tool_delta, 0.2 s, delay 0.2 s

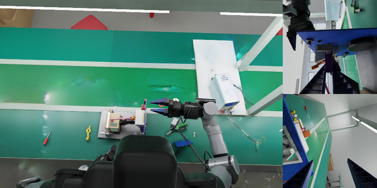R 67 962 363, -99 11 7, -9 -98 20, 69. L -49 1081 217, 76 3 65, -3 100 -1, 14. Camera 1227, 1 91 41, 100 -1 0

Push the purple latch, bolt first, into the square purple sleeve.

R500500500500500500501 L512497520503500499486
